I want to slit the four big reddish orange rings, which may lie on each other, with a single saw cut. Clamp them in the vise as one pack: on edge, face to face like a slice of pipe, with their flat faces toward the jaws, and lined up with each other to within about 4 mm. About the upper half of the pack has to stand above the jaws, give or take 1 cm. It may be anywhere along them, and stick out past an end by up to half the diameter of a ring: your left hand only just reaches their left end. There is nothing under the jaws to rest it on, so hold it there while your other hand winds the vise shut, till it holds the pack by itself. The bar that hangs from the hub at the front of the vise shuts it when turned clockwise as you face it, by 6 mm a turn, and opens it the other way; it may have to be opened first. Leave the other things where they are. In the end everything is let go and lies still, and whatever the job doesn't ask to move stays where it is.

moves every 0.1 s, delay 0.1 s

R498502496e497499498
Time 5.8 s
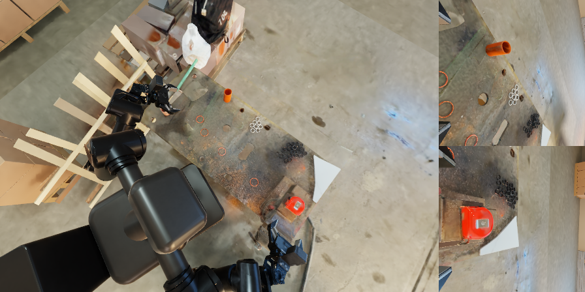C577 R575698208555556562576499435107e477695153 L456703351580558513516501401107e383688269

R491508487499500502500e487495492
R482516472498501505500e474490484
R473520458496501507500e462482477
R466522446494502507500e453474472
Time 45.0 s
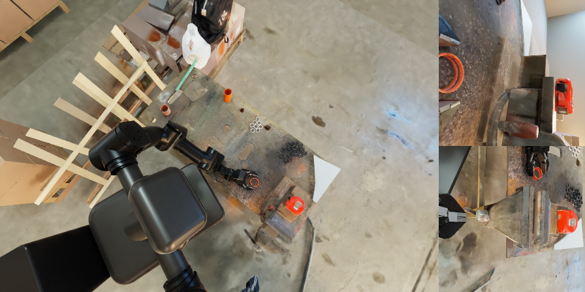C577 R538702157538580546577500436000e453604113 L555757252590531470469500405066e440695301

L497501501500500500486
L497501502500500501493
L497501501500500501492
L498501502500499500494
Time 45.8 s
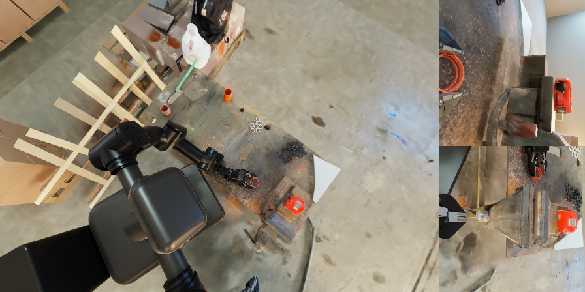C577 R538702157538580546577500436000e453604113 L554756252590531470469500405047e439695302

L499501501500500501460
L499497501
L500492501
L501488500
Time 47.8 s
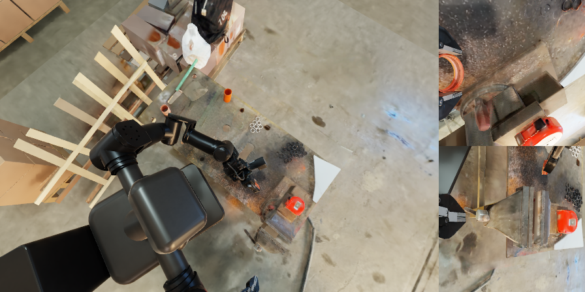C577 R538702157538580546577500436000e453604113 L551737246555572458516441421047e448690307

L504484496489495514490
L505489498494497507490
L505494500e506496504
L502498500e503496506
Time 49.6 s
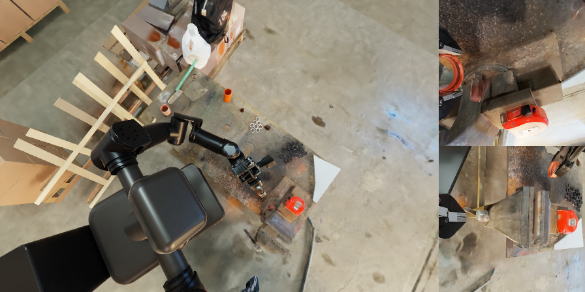C577 R538702157538580546577500436000e453604113 L555725238549570448529431434047e456687307

L508456455488499506490e529482500
L501462456490499510490e530480500
L495471459493499513490e529478500
L489480463495500514490e527477500
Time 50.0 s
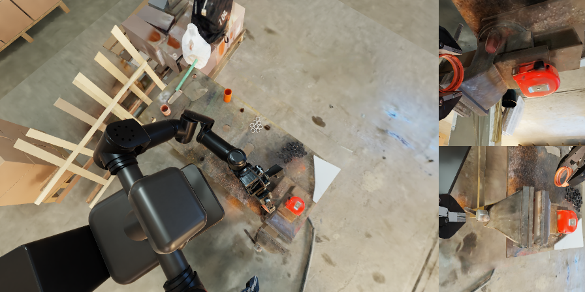C577 R538702157538580546577500436000e453604113 L557708219541566437543425449047e468679307

L485490470498500514490e524478500
L484497478501500513490e520481500
L485500484502501511490e515485499
L491501491502501507490e509490499
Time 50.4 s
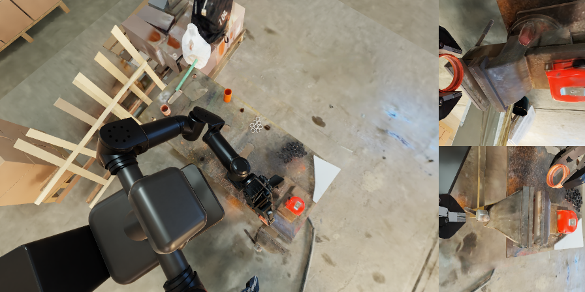C577 R538702157538580546577500436000e453604113 L552705210529571436556433451047e475672307

L497501497e504496500
L499500499
hold
hold
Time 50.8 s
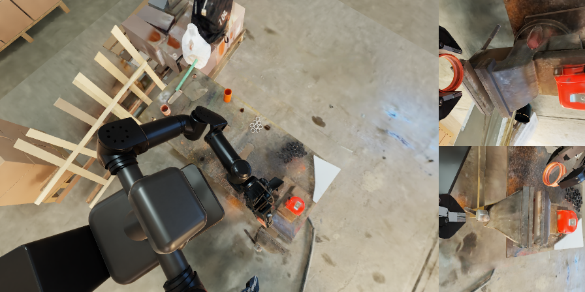C577 R538702157538580546577500436000e453605113 L550706209526573437558436450047e477670307

hold
R503504501505501495500 L501504496
R505509501510501491500 L502508493
R502509500508501495500 L501507494
R502508500507501496500 L500507495
R504507501508500493500 L502507494
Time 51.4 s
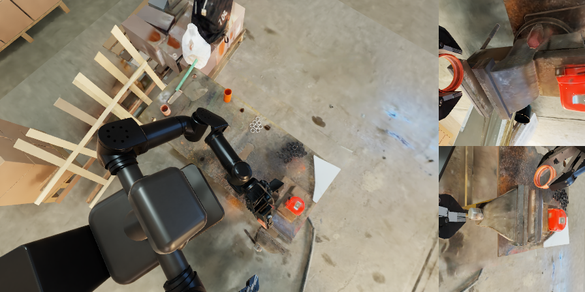C577 R539704158545572553577499436000e449611113 L551708207526573437558436450047e478671305

R503509500508501494500 L502507494
R504508500508501494500 L502507494
R504507501507501494500 L502507495e504496499
R503507500507501495500 L502507496e504496499
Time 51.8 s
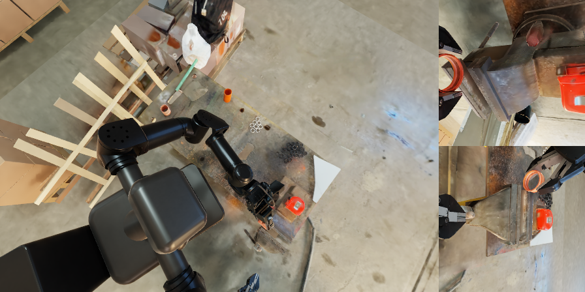C577 R540707158551561560577499436000e447620113 L552710205526573437558436450047e479671303

R503506501506501496500 L503505498
R503506500505501496500 L503504498
R503505501505500496500 L502504497
R502505500505500496500 L503504498
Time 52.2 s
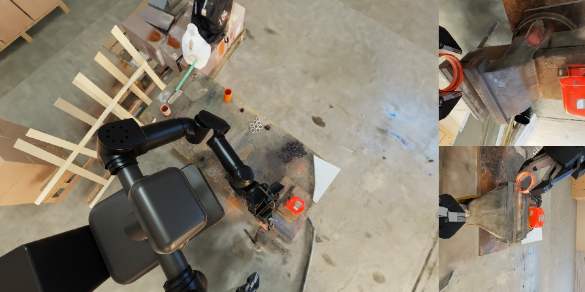C577 R541709158555552565576500436000e446627114 L553712204526573437559436450047e480670302

R502504500504500496500 L502503498
R502504500503501497500 L502503498
R502504500504501497500 L502503498
R501503500503500498500 L501502498
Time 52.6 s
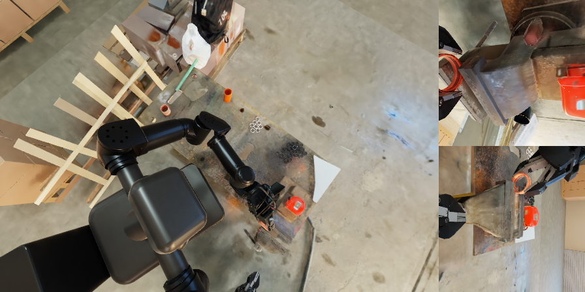C577 R542710158558546567576499435000e445632115 L554713204526573437559436450047e480670301

R502504500502500498500 L501502499
R502503501503500497500 L502502499
R502504501504500497500 L502503499
R502504500503500497500e504508499 L502503498
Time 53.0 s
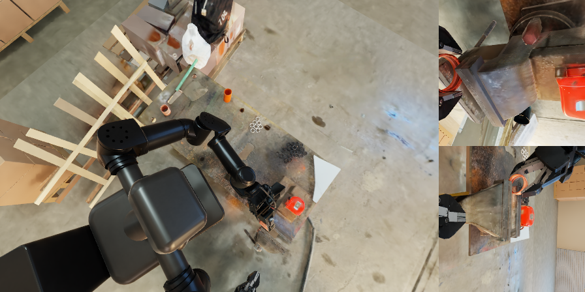C577 R542711158559541569576499435000e445636116 L555714204526573437559436450047e481670301

R502504500503500497500e504508499 L502503498
R501504501504500498500 L502502499
R502504501504501498500 L502502499
R502503500502501498500 L501502499
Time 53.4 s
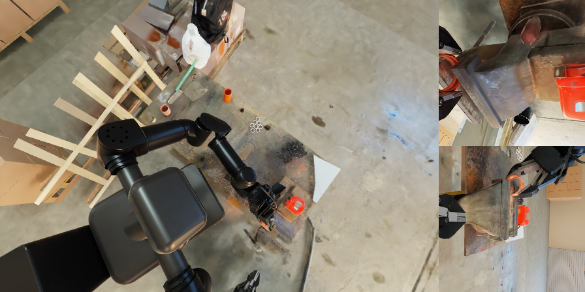C577 R543713158561536571576500435000e446640116 L555715204526573437559436450047e481670300

R500501500
hold
hold
hold
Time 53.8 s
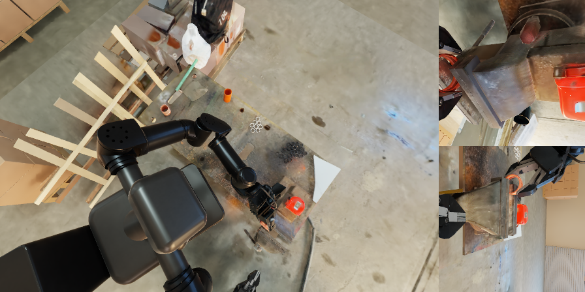C577 R543713158562534571576499434000e446643116 L556715203526573437558436450047e481670300

hold
R506514501
R512528502
R515531503
R516530504
R516532503
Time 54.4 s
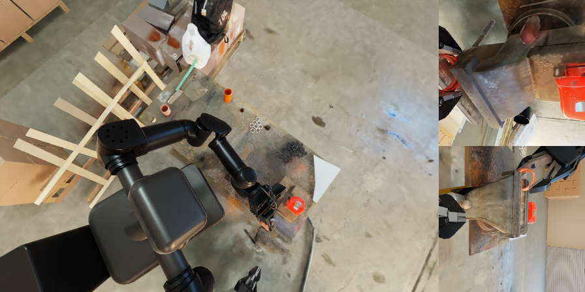C577 R547725159561535571576500435000e451652117 L556715203526573437558436450047e481670300

R515530503
R516530504
R517531504
R516529504
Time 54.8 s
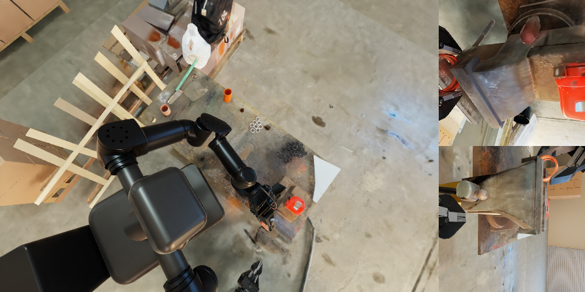C577 R552736159561535571576500435000e456662120 L556715203526573437558436450047e481670300

R514529508e515531517
R513531513e515532520
R512528514
R508525520
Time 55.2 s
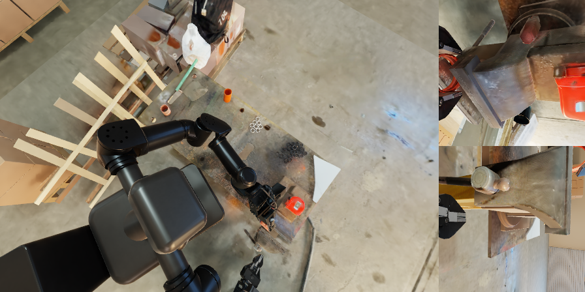C577 R556748163561535571576499435000e462673126 L556715203526573437558436450047e481670300

R504524525
R502521526
R491514525
R481508525
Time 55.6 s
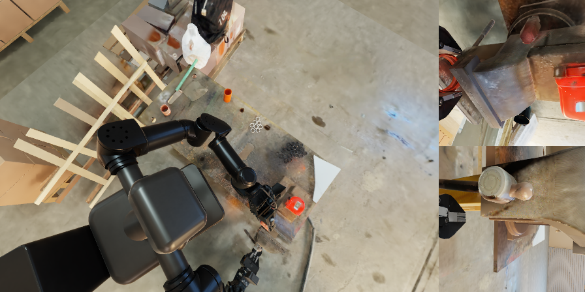C577 R556757172561535571576499435000e464680132 L555715203526573437558436450047e481670300

R475507525
R474499523
R468494529501497501500e482487495
R467485529501497501500e482481488
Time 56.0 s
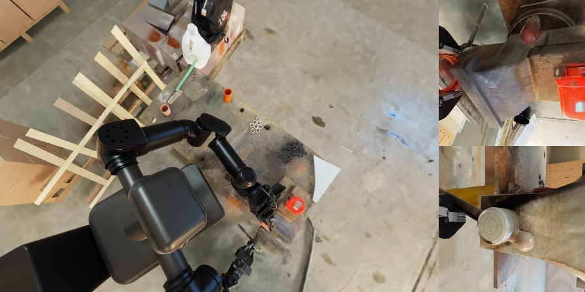C577 R548757180564534569574499433000e458679133 L555715203526573437558436450047e481670300

R470479526501497501500
R475470523501497500500
R481464520
R489458514e491471481
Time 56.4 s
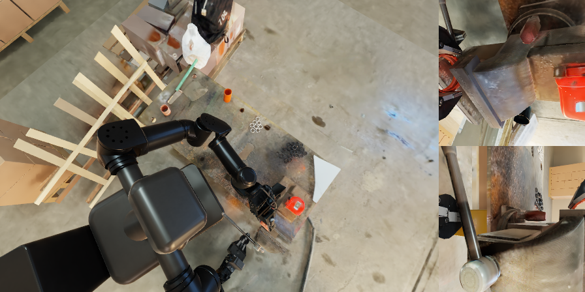C577 R539751186562536570575499434000e452672129 L555715203526573437558436450047e481670300

R496455510e496469478
R502455505502498499500
R508453501502499498500
R516455495502499497500
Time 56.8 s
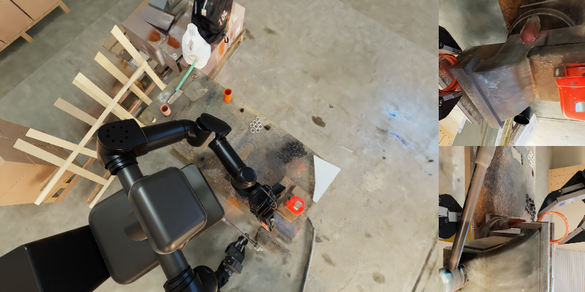C577 R537738188561537570575501434000e449661123 L555715203526573437558436450047e481670300

R520458490502499497500
R525466485501500497500
R528471482
R530483478
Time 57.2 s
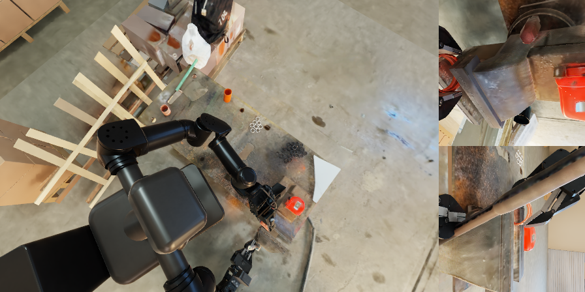C577 R543724184560535571576502435000e451653118 L555715203526573437558436450047e481670300

R532490475
R531496475
R531506475
R530515476e516521503
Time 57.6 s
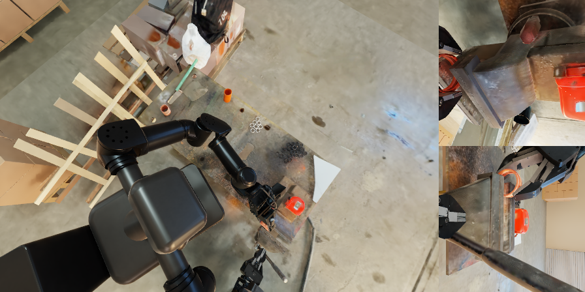C577 R554721176560534572576501435000e456654115 L555715203526573437558436450047e481670300

R528519477e516524505
R523525482
R519530487
R515533491
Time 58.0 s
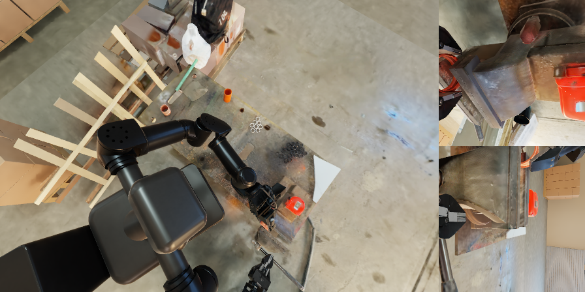C577 R563730168561534571576500435000e462662117 L555715203526573437558436450047e481670300

R510534496
R504536501
R500536504
R494533509
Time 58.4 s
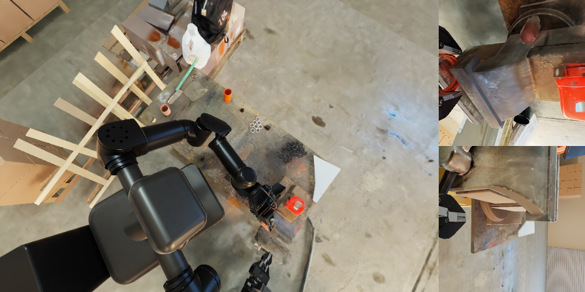C577 R565744167561534571576500435000e468672122 L555715203526573437558436450047e481670300

R489531514
R485529516
R478525520
R474517523e485509516
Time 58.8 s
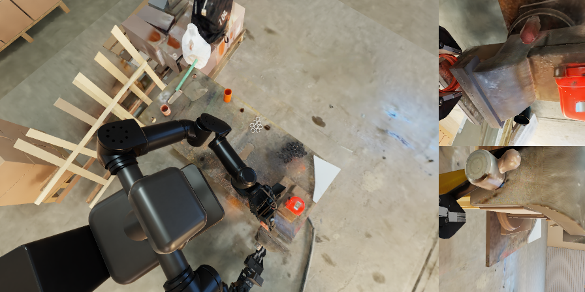C577 R560755172562534571576499435000e468679129 L555715203526573437558436450047e481670300

R473514523e484506514
R472506524
R470500526
R467490528
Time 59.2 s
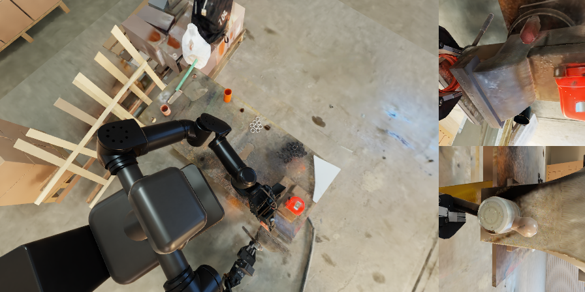C577 R551758180564534569574498433000e461680133 L555715203526573437558436450047e481670300

R467484528501497501500
R472475524e482477486
R477469522e486474482
R484462518501497500500
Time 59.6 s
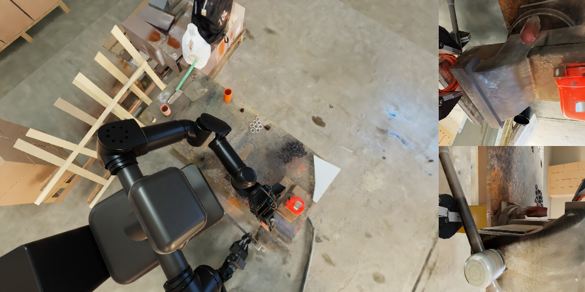C577 R542753186563536569574499433000e454674130 L555715203526573437558436450047e481670300

R489458515
R498454508502499498500
R503453504502499497500
R506466502502499497500
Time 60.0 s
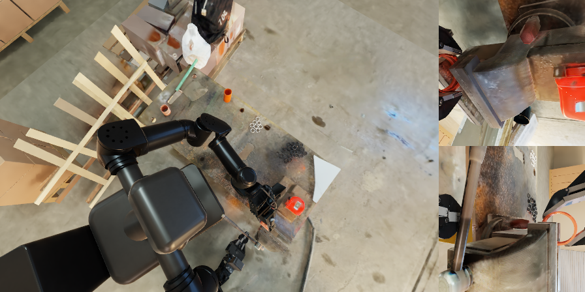C577 R537740190561537570575501434000e449664125 L556715203526573437558436450047e481670300

R506481503502499497500
R505492502
R505493502
R505493502
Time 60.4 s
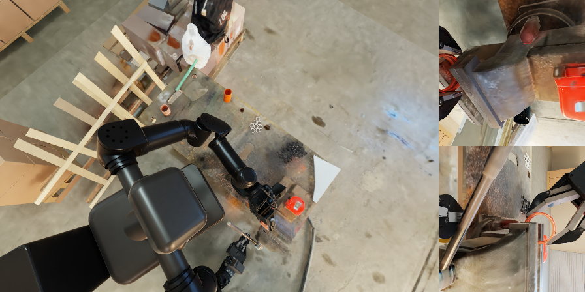C577 R538735190560536571576501435000e449660123 L556715203526573437558436450047e481670300

R505493502
R505493501
R504494501
R504495501
R504495501
R504495501
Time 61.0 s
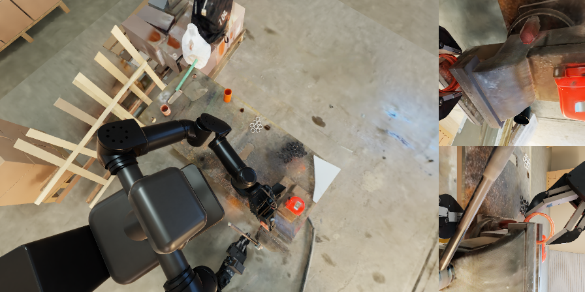C577 R538735190560536571576500435000e449660123 L556715203526573437558436450047e481670300

R504496501
R504496501
R504496501
R503496501
R503496501
R503496501
R503497501
R503497501
R503497500
R503497500
R503497501
R509484496
R514471491
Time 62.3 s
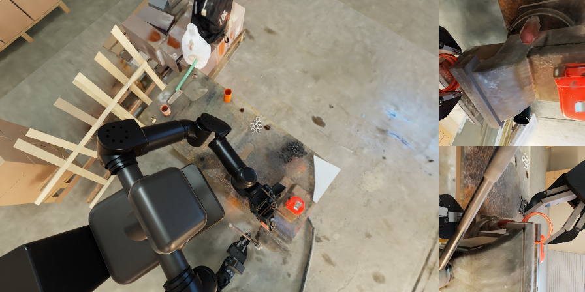C577 R538733190560536572576501435000e449659122 L556715203526573437558436450047e481670300

R521466486
R521473483
R522485478
R524491475
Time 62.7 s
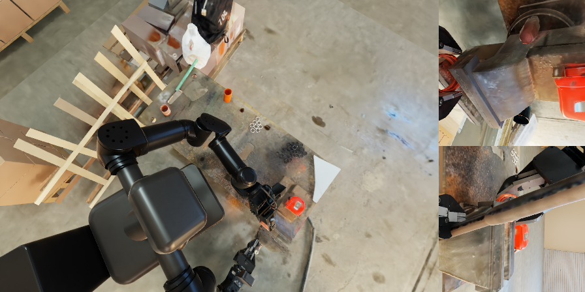C577 R548721185561532572577500436000e452655118 L556715203526573437558436450047e481670300

R526502473
R527511471
R527516471498502501500
R523524474498502502500e514519504
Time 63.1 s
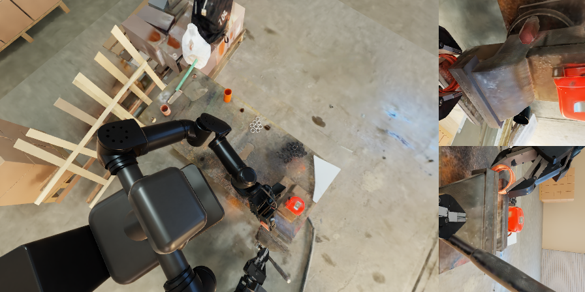C577 R557719177561532573577500436000e457656115 L556715204526573437558436450047e481670300

R520531478498501502500
R519534479498501502500
R513539485
R507542491
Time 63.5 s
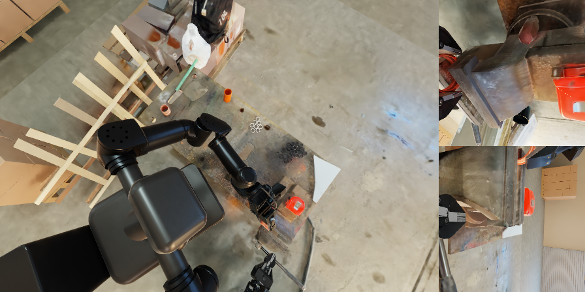C577 R566730169562532572576498435000e464665118 L556715204526573437559436450047e481670300

R503544494
R497544499
R491544505
R488543508500501503500
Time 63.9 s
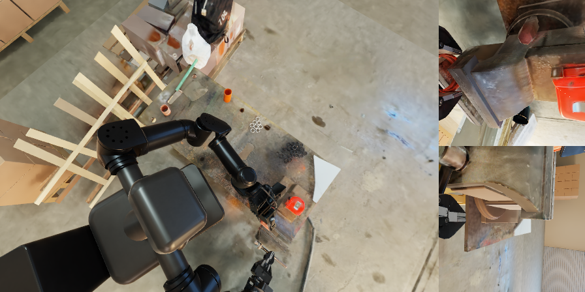C577 R567742168562532572576498435000e469673123 L556715204526573437559436450047e481670300

R482538512500501503500
R475535517499500503500e491517521
R472533519499500504500e489514520
R469525521500500504500 L499499498
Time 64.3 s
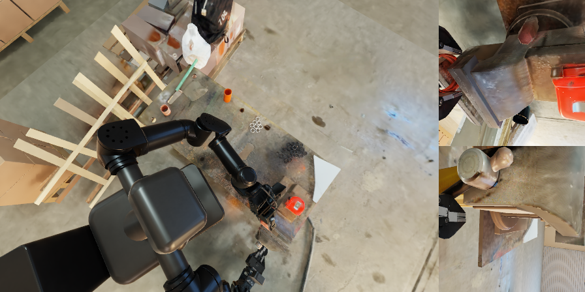C577 R562753174562532571576497435000e468680130 L556715204526573437559436450047e481670300

R465516523500500504500 L499499498
R463513525500499504500 L499499498
R463507525500498504500 L499499498
R464502525500497504500 L499499498
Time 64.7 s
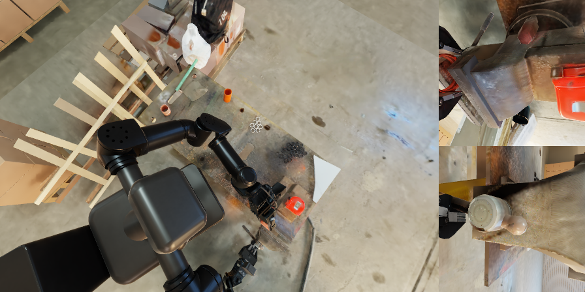C577 R555756180564532570574498433000e462681133 L556715204526573437559436450047e481670300

R466496523500497503500e485484490 L499499498
R468491523500497503500e487482487 L499499498
R471486522500496503500 L499499498
R476480520501496501500 L498499498
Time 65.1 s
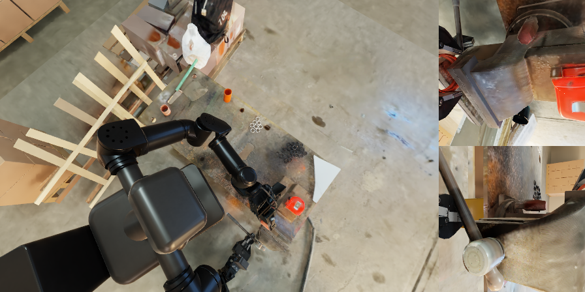C577 R546753186564534569574499432000e456676131 L556715204526573437559436450047e481670300

R481475517501497501500 L498499498
R485473514 L499499498
R490470510e495477484 L499500498
R495468507e498477483 L499500498
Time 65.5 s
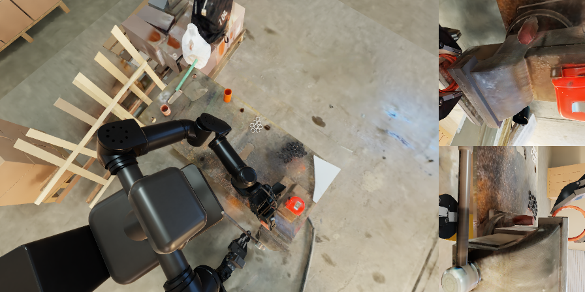C577 R540745190562536570575500434000e451668127 L556715204526573437559436450047e481670300

R499467505 L498499498
R503467502 L498499498
R507469498 L499500498
R509473495 L499500498
